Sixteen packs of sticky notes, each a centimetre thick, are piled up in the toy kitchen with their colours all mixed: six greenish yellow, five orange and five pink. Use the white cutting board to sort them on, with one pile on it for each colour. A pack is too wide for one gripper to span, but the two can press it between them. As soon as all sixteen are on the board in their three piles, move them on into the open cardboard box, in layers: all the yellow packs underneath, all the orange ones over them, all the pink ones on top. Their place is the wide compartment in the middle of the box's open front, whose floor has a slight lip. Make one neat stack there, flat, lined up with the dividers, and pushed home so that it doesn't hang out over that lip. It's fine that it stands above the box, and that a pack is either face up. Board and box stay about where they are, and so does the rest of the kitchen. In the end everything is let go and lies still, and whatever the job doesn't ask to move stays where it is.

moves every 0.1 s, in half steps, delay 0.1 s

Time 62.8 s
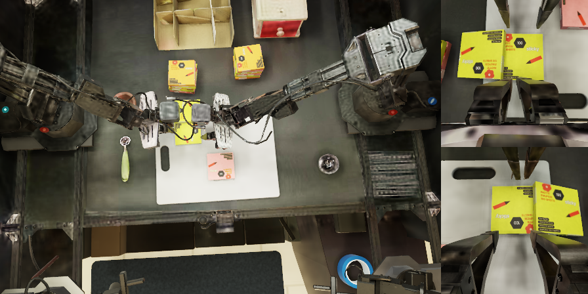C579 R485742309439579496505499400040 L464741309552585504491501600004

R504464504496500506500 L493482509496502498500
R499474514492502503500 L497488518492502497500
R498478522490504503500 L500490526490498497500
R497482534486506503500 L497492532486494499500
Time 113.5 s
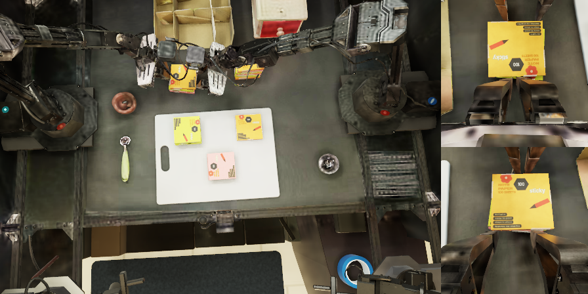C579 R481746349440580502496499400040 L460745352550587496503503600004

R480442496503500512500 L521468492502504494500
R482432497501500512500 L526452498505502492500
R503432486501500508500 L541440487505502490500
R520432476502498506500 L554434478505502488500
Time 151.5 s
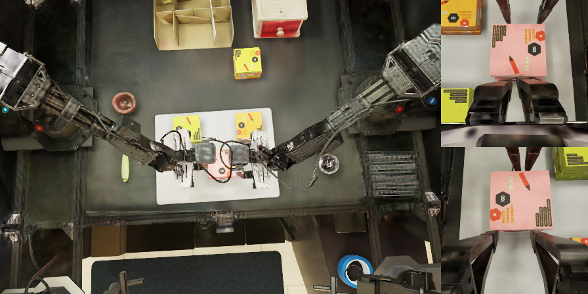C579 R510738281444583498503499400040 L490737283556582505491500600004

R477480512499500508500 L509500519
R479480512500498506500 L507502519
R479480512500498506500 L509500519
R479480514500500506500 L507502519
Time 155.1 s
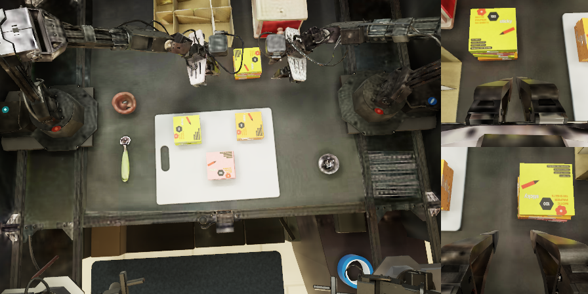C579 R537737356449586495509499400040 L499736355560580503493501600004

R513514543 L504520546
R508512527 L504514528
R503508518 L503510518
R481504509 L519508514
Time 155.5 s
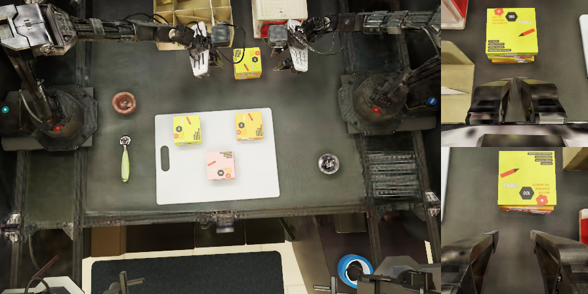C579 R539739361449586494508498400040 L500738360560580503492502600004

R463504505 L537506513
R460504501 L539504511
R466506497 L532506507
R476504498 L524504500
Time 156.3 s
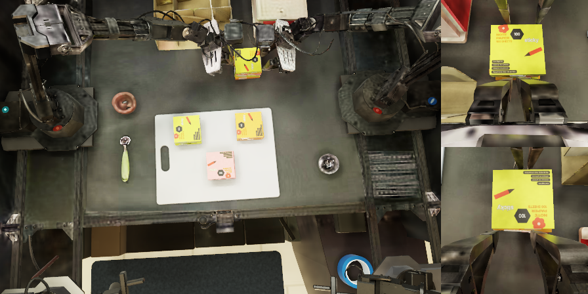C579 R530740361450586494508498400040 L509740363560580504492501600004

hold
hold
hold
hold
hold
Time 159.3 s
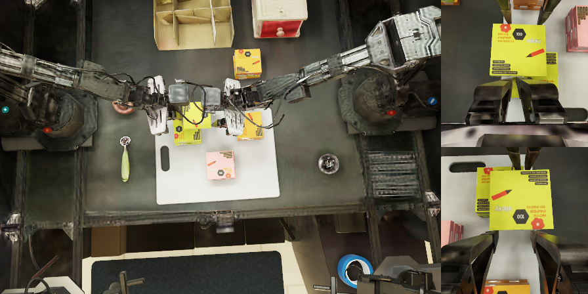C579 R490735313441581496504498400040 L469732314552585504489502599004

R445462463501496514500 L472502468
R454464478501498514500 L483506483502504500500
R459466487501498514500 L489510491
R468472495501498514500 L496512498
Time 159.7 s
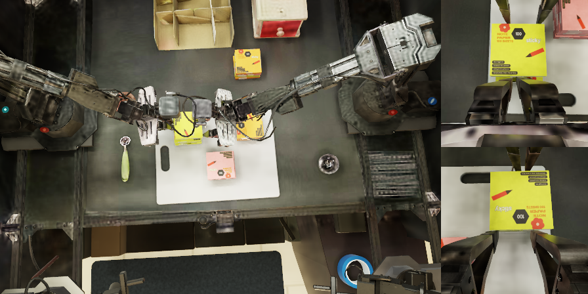C579 R486735308440580496505499400040 L465733309551586504491501600004

R476476498501498512500 L500512500
R478474498499498512500 L502508500
R480472498499498512500 L504508502
R480470500499498512500 L504506502
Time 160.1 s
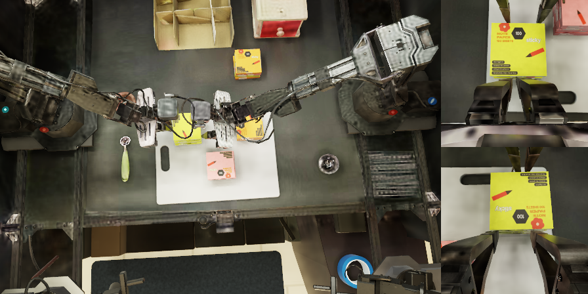C579 R485736308440580497505499400040 L464734309551586504491501600004

R480468498499498512500 L504504504
R480470500499498510500 L506502502
R480470498499498510500 L504504504
R480470500499498510500 L506504502
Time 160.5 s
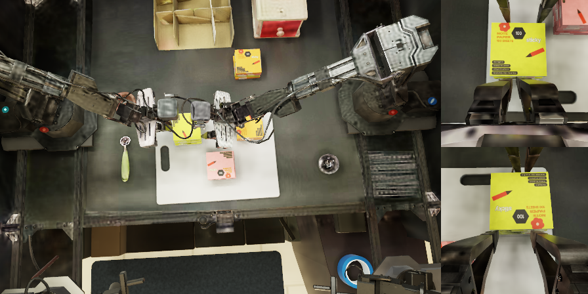C579 R485736308440580497504499400040 L464734309551586504491501600004

R480470502499498510500 L506504502
R482482503499498510500 L504512502
R484490501499498508500 L502518502
R482492501499496510500 L502520502502502500500
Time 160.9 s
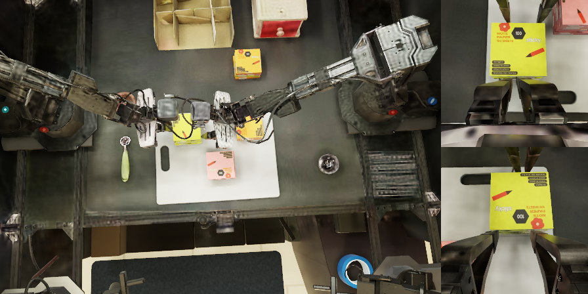C579 R485737307440580496505499400040 L464735309552586504491501600004

R482490503499498510500 L504518504
R484488505499498510500 L502516504
R484482503499498510500 L504512504
R492486501502498506500 L496514506500500502500
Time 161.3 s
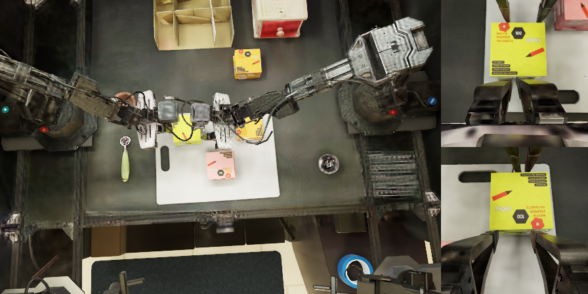C579 R485739307440580496505499400040 L464737308551586504491501600004

R498492502502498504500 L488518505502500504500
R504482500502498506500 L479518506
R512474501500498506500 L471518506504502504500
R520468502 L465508505504502504500
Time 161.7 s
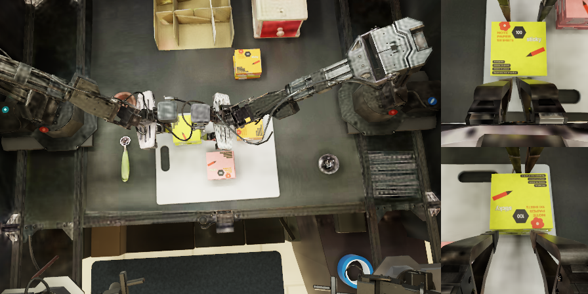C579 R485739307439579496505499400040 L463738309551586504490501600004

R526464502 L464500503
R524462506 L480486504
R519462508 L497476508500502502500
R534464527502498500500 L520478528
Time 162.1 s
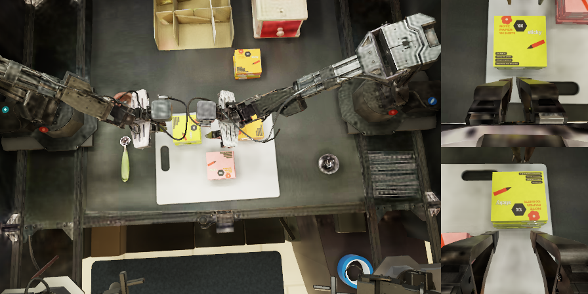C579 R488735308438579496506499400040 L460735308550586504492500600004

R548468550502500498500 L536480551500500498500
R568478580500502496500 L552492580500496496500
R582488601500506496500 L563500595498496496500
R599496614498508494500 L573506612498496494500
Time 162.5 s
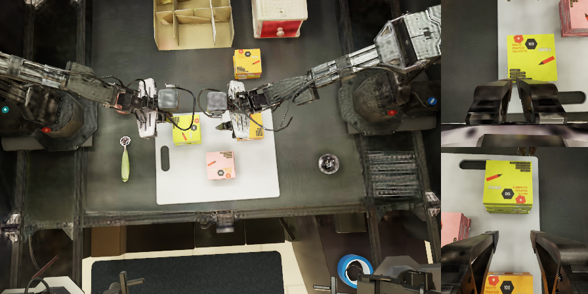C579 R499732318441581496508501400040 L468732318553585503495500600004

R609500619498508494500 L581504621498496494500
R613506621496508494500 L582510625496494494500
R617514622497508492500 L582514625496494494500
R611520613495510492500 L577520618494494494500
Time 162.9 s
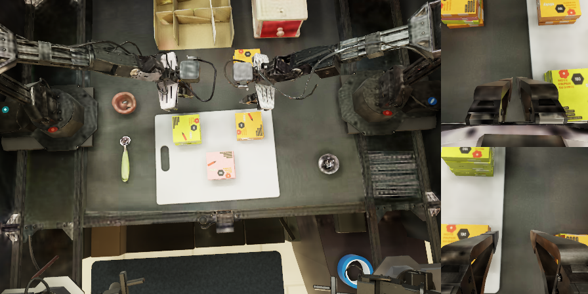C579 R515733335444583496508501400040 L481732336556583502496500600004

R606526603495510492500 L573526610496496494500
R593532588495508492500 L562530597496496496500
R584534575494506494500 L555530589
R568534556494506494500 L541528569498498498500
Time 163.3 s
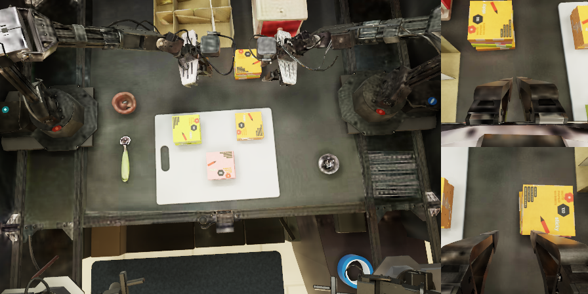C579 R533737354448586496506499400040 L495737354559581501496502600004

R557532545494506494500 L531528559
R542528527496504496500 L521522542500498498500
R533526517 L514516531
R513514511 L506510521
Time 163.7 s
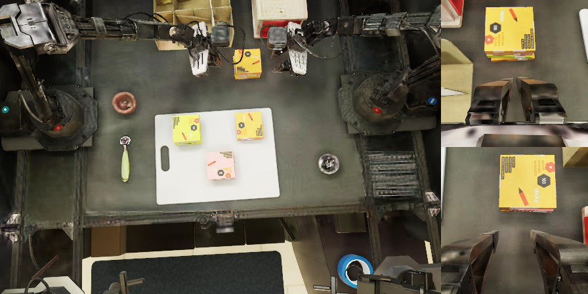C579 R539741361449586496505498400040 L500741361560580501496502600004

R501506510500502498500 L505506516
R480504504 L521504512
R460502503 L535504513
R458504499 L537504509
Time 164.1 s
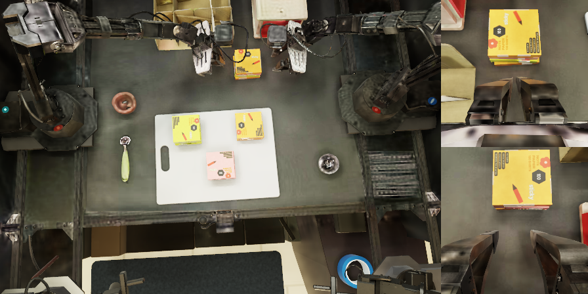C579 R537742362450586497503498400040 L504742363560580502495502600004

R462504497 L534504503
R472502500 L524502502500502498500
R480502500 L518502503
R488500499 L510498503
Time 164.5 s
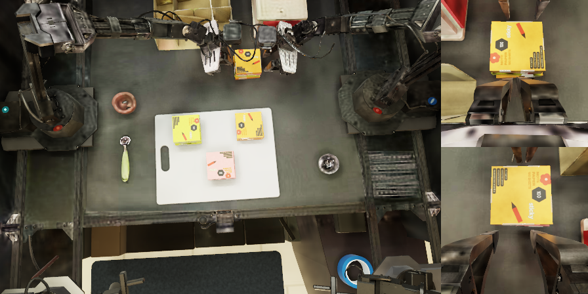C579 R532742362450586497503498400040 L508742363561580501495502600004

R494500500 L504502502
hold
hold
hold
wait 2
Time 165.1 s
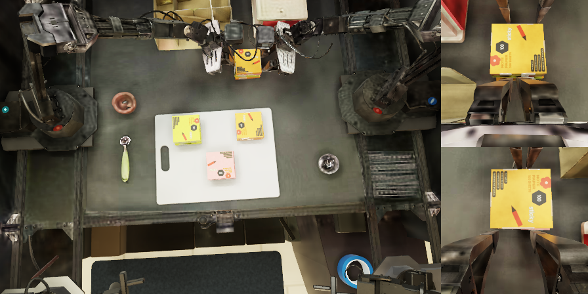C579 R531742362450586497503498400040 L509742364561579501495502600004

hold
hold
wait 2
R490500499502500502500 L500498500
R478500500 L502498498
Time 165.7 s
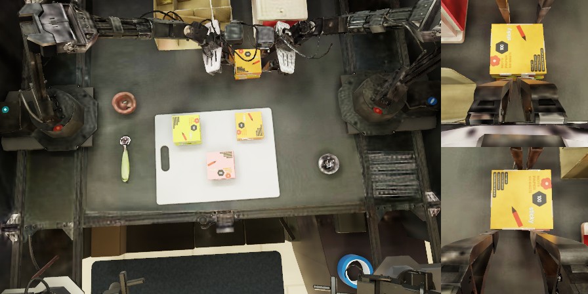C579 R531742362450586497503498400040 L509742364561579501495502600004

R478498498 L506494496
R478492496500496504500 L511492491500502498500
R485486493502496504500 L517474489502502494500
R489482487502496504500 L525456488503502490500
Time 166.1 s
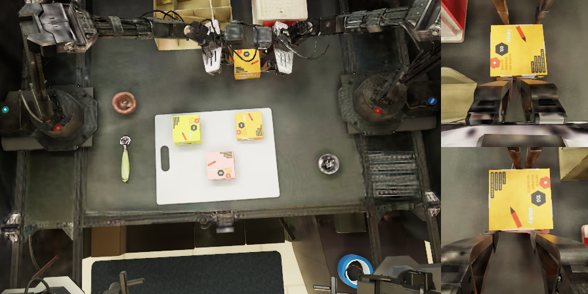C579 R530743362450587497503498400040 L509743364560580501496502600004

R483466489502496506500 L525444486503502490500
R477450492503496510500 L525434486503500490500
R484448475503496508500 L519430467503500490500
R489448457504496506500 L512434451503500492500
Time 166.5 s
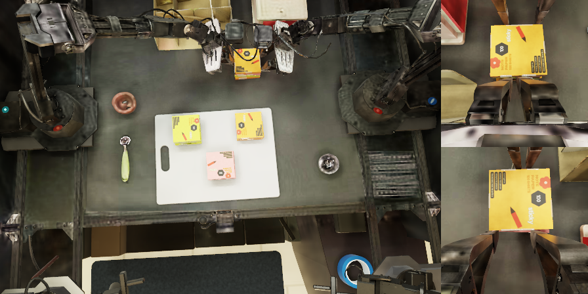C579 R530740361450586497502498400040 L509739363560580501495502600004

R492460423504494506500 L517446417503502492500
R492472399504492506500 L517462391503502492500
R492484379504492506500 L518472371503500490500
R492484373503492508500 L519474365503500490500
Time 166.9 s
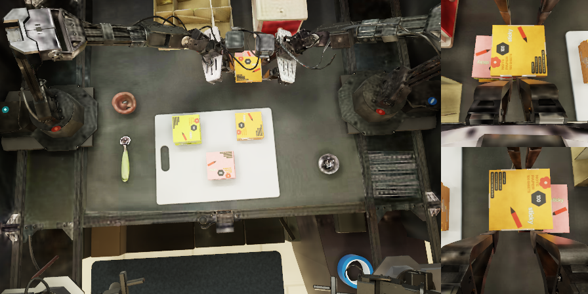C579 R530736347450587497501497400040 L509736349560580502493502600004

R492484369503492510500 L521470367503500490500
R492482373505492510500 L518470369503502490500
R485480384505492512500 L517472385503502488500
R482478398505490512500 L516472399503502488500
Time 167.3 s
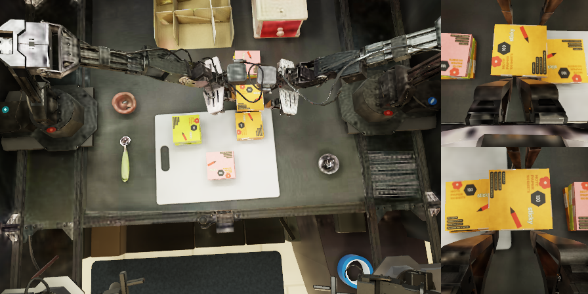C579 R531736325450587497500497400040 L510736327560580503491502600004

R480478422505490512500 L520474421503504488500
R481480438503490510500 L523478440503504490500
R479484458501492508500 L519486461503502492500
R480492472501496508500 L518494475500500494500
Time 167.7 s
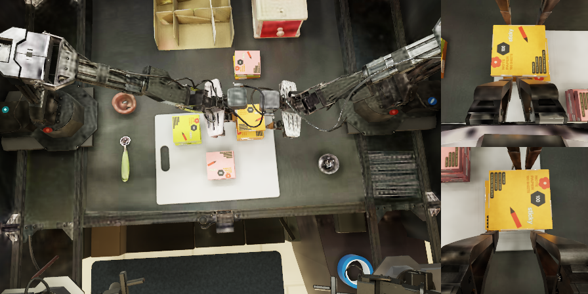C579 R531736314449586497503498400040 L511735315560580503492502600004

R485498489502498506500 L513502489
R490500495502496506500 L508502497500500496500
R490496499502496506500 L508498501
R490494499500496506500 L510494501
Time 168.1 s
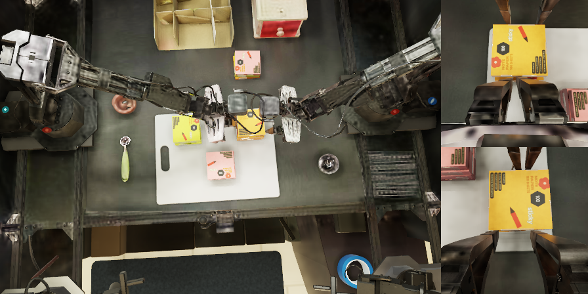C579 R532737312449586498503499400040 L511737313560580504492501600004

R490494499 L510496503
R488494499 L510494501
R490494501 L508496505
R490494501 L510492505
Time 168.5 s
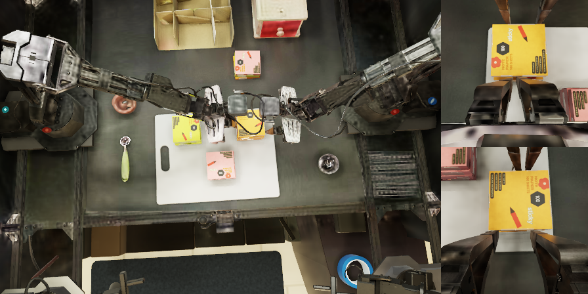C579 R531737311449586497504499400040 L510737313560580504492501600004

R490492503 L510492505500500494500
R490492503 L510492503500500494500
R490492503 L510492505500500494500
R490492503 L510492505498500494500
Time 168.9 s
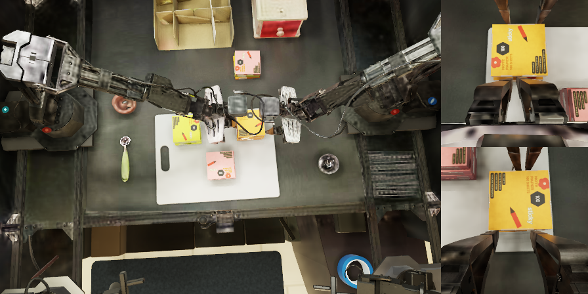C579 R531737311449586497504499400040 L511737313560580504492501600004

R490492501 L510492505498500494500
R488500501 L510498505498500494500
R490508503500500504500 L508506505
R488510501 L508508505
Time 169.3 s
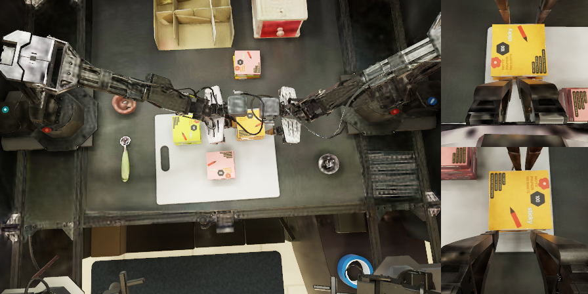C579 R531738311449586497504499400040 L510738312560580504492501600004

R490508503 L508508505498500494500
R490504501 L510502503498500494500
R492502503 L510496505498500494500
R500504504502498502500 L502504504500500496500
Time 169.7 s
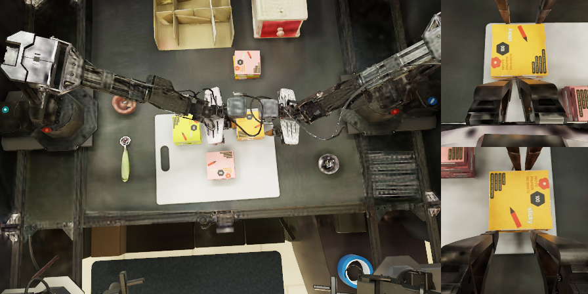C579 R531741311449586497504499400040 L510740312560580504493501600004

R506508504502498500500 L496510504500500500500
R515508507 L488500501
R523508508 L482490501500500498500
R529498508 L474486500
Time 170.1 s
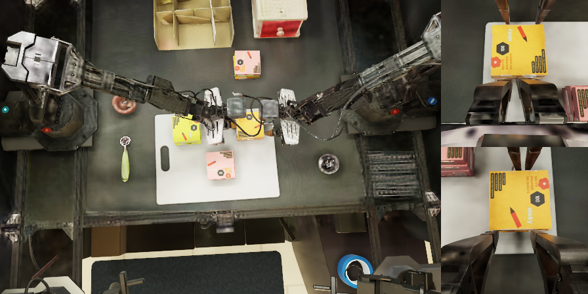C579 R532741311448585498504500400040 L509741313560580504493501600004

R533490509502500498500 L468480499
R522480506 L482470503
R506472504502500500500 L498462502498500496500
R508484531 L492476527
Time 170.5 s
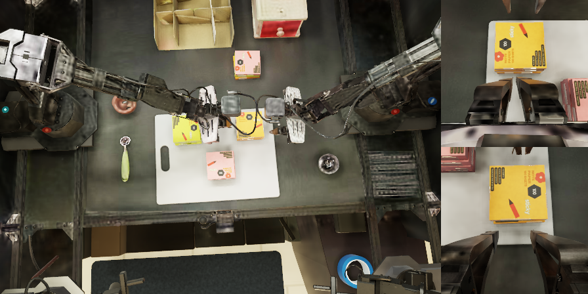C579 R535738312449586498504500400040 L507737313560580503493501600004

R512494553500500498500 L486488553500500500500
R517504594500506496500 L478498595
R519510616498510498500 L474504620498498502500
R522518630496512498500 L477512637
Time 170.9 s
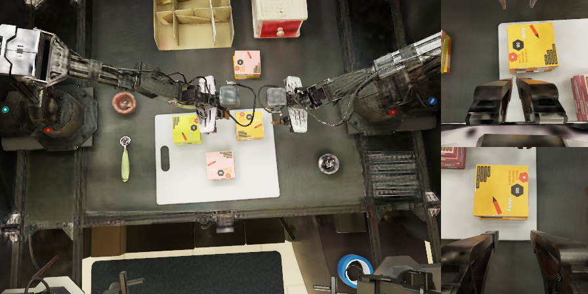C579 R536736323449586498508502400040 L505736324560580502499499600004

R525528634494514496500 L481518643494494500500
R519526634492516497500 L477530641492492501500
R512524627492516499500 L475536632492494503500
R509524609492516499500 L481530613492494501500
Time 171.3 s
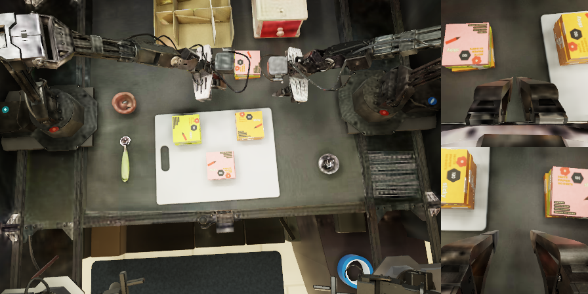C579 R539740345450586498506501400040 L502739347561580500500500600004

R506522595492514499500 L484524599494496500500
R507520569494510500500 L488520573
R508516553496506500500 L490520555
R503510532 L495514532
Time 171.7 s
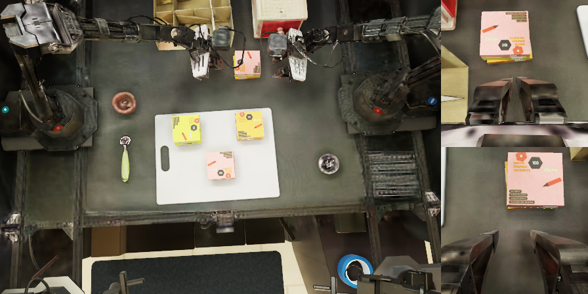C579 R539743359449586498501499400040 L500743361561579499500502600004

R501508518 L500508520
R479504510 L517506511
R463506507 L536506507
R461504505 L540504505
